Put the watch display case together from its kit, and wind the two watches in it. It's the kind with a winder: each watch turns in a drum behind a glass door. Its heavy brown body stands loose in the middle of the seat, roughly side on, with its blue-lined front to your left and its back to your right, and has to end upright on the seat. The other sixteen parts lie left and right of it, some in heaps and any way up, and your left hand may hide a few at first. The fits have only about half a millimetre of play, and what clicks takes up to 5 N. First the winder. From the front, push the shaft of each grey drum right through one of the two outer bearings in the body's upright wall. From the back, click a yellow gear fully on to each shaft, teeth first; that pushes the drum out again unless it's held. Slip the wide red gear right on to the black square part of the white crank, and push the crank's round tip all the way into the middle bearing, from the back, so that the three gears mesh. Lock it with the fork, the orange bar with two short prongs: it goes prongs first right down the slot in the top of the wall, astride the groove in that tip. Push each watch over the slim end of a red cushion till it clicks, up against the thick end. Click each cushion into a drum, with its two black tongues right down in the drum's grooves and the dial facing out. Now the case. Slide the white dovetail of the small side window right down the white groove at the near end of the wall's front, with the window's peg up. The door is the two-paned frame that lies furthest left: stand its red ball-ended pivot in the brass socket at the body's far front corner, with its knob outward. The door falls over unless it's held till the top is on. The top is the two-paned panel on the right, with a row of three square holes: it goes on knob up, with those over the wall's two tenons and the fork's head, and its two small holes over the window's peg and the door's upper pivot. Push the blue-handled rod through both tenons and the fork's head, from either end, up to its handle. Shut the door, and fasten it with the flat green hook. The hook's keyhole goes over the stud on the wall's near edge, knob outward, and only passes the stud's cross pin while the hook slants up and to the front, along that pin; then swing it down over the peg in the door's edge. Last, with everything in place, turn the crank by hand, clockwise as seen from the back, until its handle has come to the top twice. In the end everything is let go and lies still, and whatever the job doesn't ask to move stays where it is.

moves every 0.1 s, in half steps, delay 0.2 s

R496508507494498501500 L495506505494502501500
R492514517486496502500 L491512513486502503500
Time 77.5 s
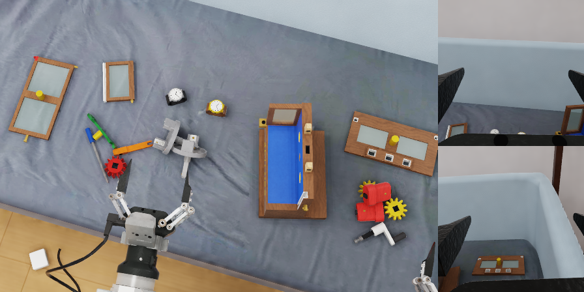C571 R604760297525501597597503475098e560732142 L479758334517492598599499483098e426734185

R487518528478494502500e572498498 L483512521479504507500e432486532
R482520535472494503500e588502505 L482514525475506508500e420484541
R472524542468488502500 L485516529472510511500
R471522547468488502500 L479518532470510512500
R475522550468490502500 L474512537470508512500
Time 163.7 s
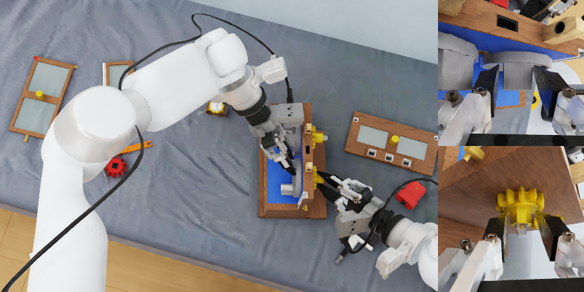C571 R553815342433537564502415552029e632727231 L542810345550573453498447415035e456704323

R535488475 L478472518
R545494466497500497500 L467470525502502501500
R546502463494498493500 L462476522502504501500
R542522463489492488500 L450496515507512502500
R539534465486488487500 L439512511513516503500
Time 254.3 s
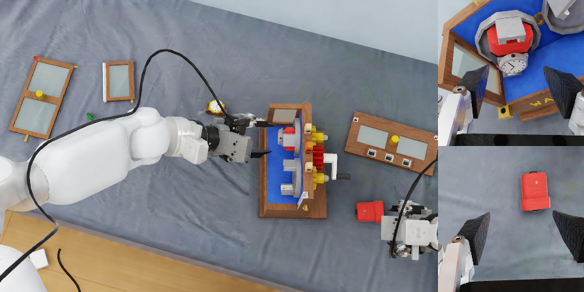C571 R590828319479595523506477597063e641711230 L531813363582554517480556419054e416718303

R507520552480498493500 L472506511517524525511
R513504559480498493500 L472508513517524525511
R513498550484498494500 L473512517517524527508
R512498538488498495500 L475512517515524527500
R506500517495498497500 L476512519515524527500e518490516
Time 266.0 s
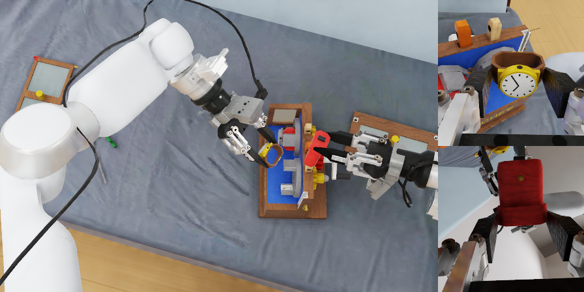C571 R546770347405513529468446422046e632715248 L531795345568553450451482415047e438712317

R485490529500486494490 L528470495471476491490
R493500514499494496490 L516484496482484494490
R495502505 L514486498486486495490
R500506498 L518482499482484494490
R497506497 L518482498482486494490
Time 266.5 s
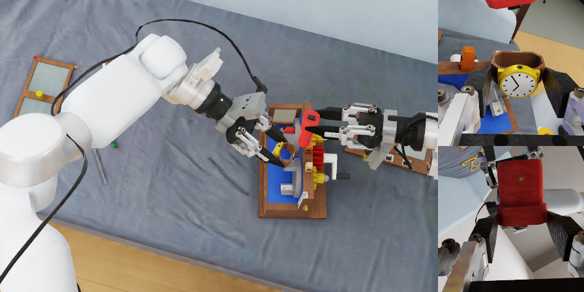C571 R542766354403517517477448418046e625713262 L537789344580539454466466412047e434714315

R498506499 L510492498491492498490
R498506499 L508492498493492498490
R500504498 L510488499491492496490
L510490498489492497490e491498498
L510492498491492498490
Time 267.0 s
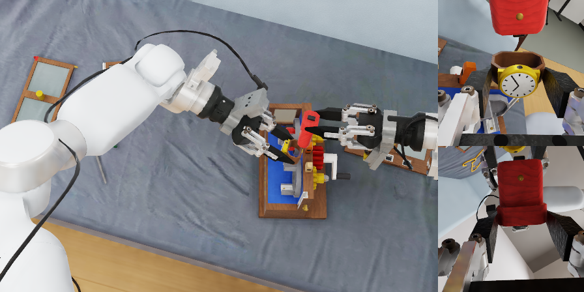C571 R542766354403517517477447418046e625713262 L540785344586530459474457414047e432716313

L507494496492492500490
L508490498489492499490
L503494497493496498490
hold
hold
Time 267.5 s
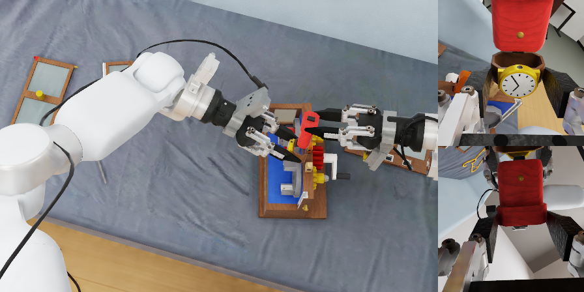C571 R542767353403517517477447418046e625713262 L543783344589526462478451415047e430716312

hold
L500496502
L501492506
L504490507498498499490
L504488509
L503494505
L501496504
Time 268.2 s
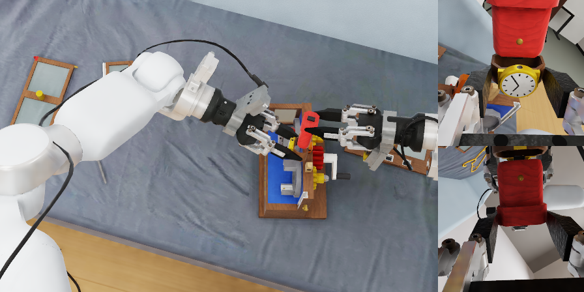C571 R542767353403517517477447418046e625713262 L543781345589525463479450416047e430716312

L500496502
L502496501
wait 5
L502500500500502498506
L504500501500504494500
L505500503
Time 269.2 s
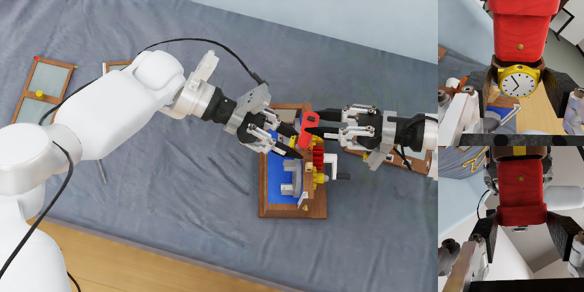C571 R542767353403517517477447418046e625713262 L543781345589524462478450416047e430716312

L500502502
L498500500
L498498500
L498496500
L500494502
L500494502
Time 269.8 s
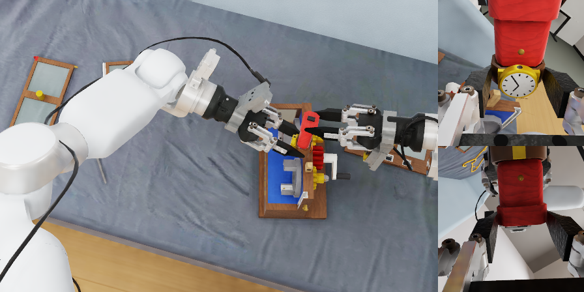C571 R542767353403517517477447418046e625713262 L544780346589522461476451416047e432717313

L499494502
L499492504
L500490506
L501492504
L500496502
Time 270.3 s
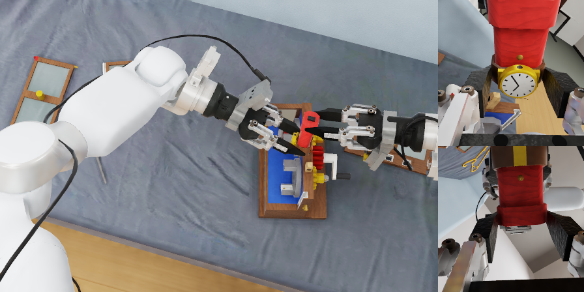C571 R542767353403517517477447418046e625713262 L544779346589523461476451416047e432716313

hold
hold
L501492504
L501486506
L502482510
L502480510500500500500
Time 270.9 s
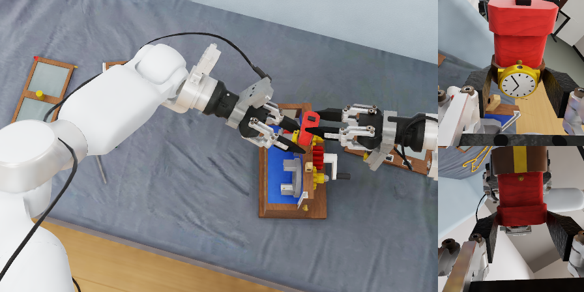C571 R542767354403517517477447418046e625713262 L544778347589523461476451416047e432716313

L503478512
L503478512
L502482510
L502484508
L501488506
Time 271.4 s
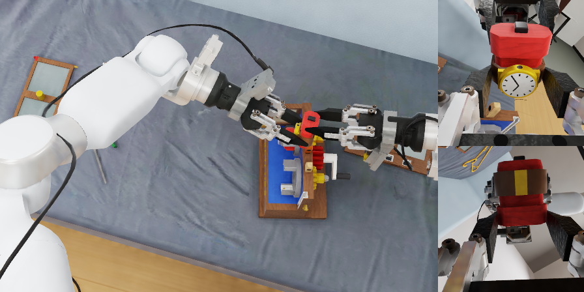C571 R542767354403517517477447418046e625713262 L545773349589523461476451416047e432714314

L501488506
L500490506
L500486508
L502484508
L502484510
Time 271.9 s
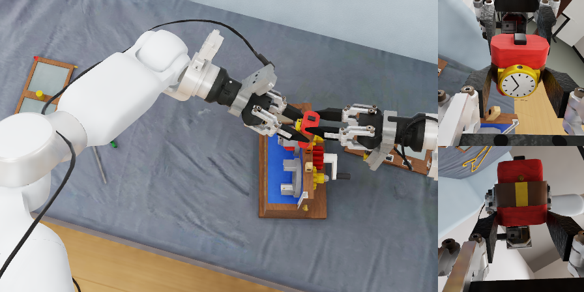C571 R542766354403517517477447418046e625713262 L545772350589523461476450416047e432713315

R500504498 L502484508
R499504496 L502486508
R499504496 L502486508
R500504498 L504486507
R500504498 L504486509
R500506498 L504486509
R500506498 L504488507
R499508496 L503490505
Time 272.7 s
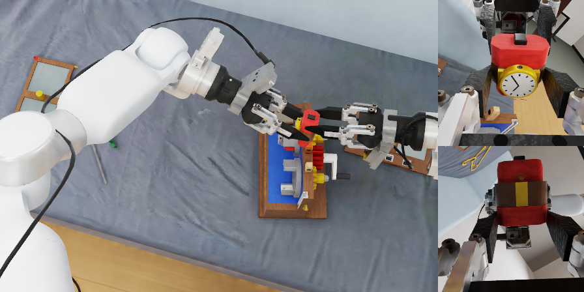C571 R542766354403516517477448418046e625713262 L545771351589523461476450417047e432712315

R499508496 L503492505
R499508496 L503492505
R499510494 L503494503
R499510494 L503494503
R499510494 L503494503
R499510494 L503494503
R499510494 L503494503
R499510494 L503494503
R499510494 L503494503
R499510494 L502494501
R499510494 L502494501
R499510494 L503494503
R499510494 L503496503
R499506496 L502496501
R500500500500500500490 L502496501
R500500498500500500514 L502496501
R499502496500500500510
R497504497500498500509
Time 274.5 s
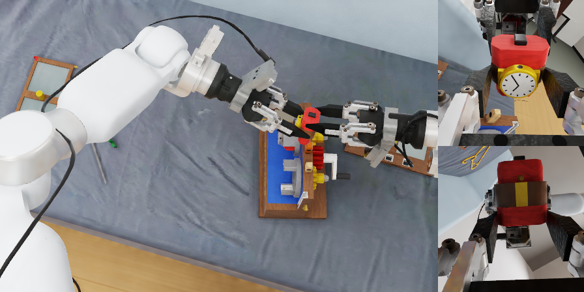C571 R542765355403516518477448418046e625713262 L545770352589523461476451416047e433712315

L496512491
L496510491
L496508493
L497508495
L497508497
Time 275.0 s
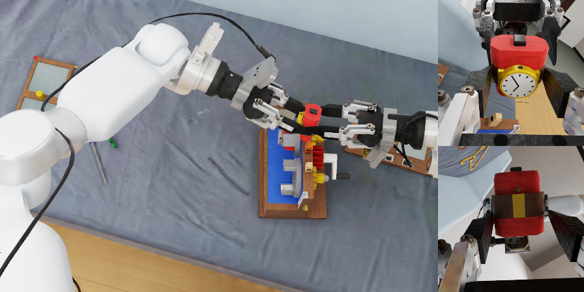C571 R542765354403516516478448418055e625713262 L546768352590522462476451416047e433712315

L497506497
R515496500 L500506498
R528494497 L500504498
R524494498
R525492500
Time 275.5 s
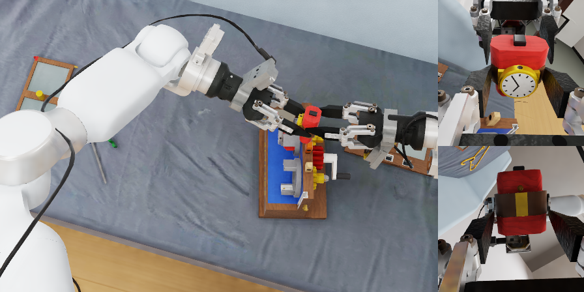C571 R543765354403516516478448418055e625713262 L546769352589522461476451416047e432712315

R522490498
R527492499
R523492500
R515492502
R515492500
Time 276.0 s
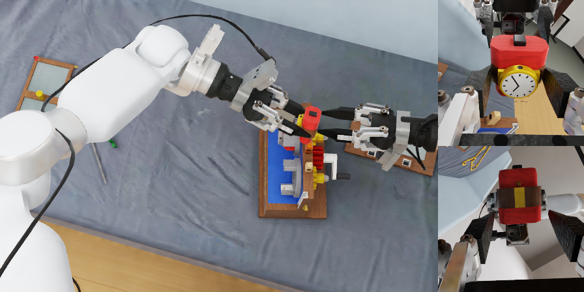C571 R548765353403516516477448418055e626712261 L546769352589522461476451416047e432712315

R516492500
R520492499
R516492500
R511494501
R504494501
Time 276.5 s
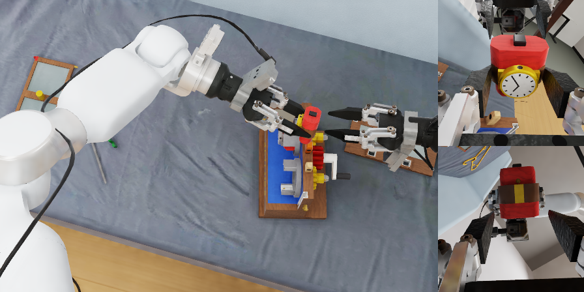C571 R551764352403516517477448418055e627712260 L546769352589523461476451416047e432712315

R502494501
R502494501
R502494501
R502496501
hold
hold
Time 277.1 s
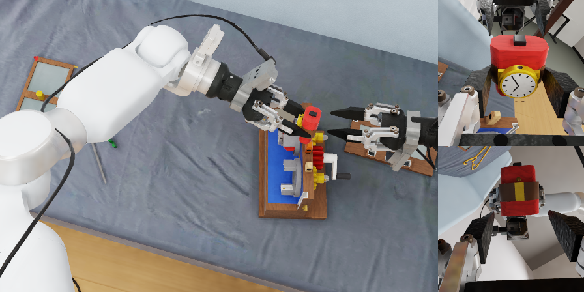C571 R551764352403516517477448418055e627712260 L546769352589523461476451416047e432712315

hold
L485512500498498500490
L470526497498494500490
L455542495498490500490
L450550490498490500490
L463538491498492500490
L469542491498492500490
